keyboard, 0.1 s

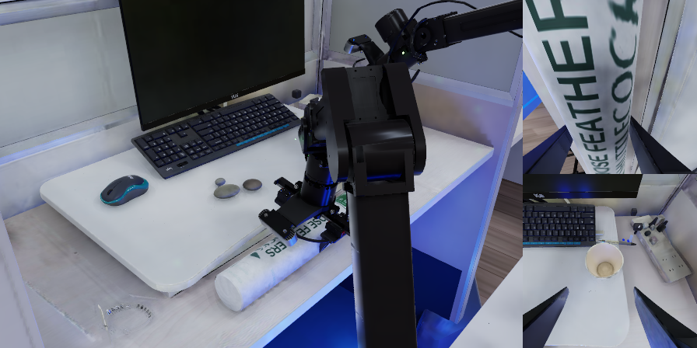R 227 398 1101, -47 70 53, 75 0 67, 87. L 84 532 716, -11 98 16, -71 -19 68, 67. Camera 516, 0 49 87, 100 0 0

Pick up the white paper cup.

R> f1 L> x40
